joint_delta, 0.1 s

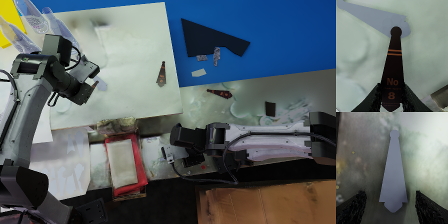R joints 62 66 28 -34 -9 -23, 80 -108 25, 1 33 -94, 100 -7 -1, 60. L joints -25 111 105 -76 5 25, 356 134 157, 8 -13 -99, -77 -63 1, 25. Camera 15 -11 851, 27 -12 -96, -35 -93 2

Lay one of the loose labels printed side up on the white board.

R499506486525505510499 L400558634425447190495
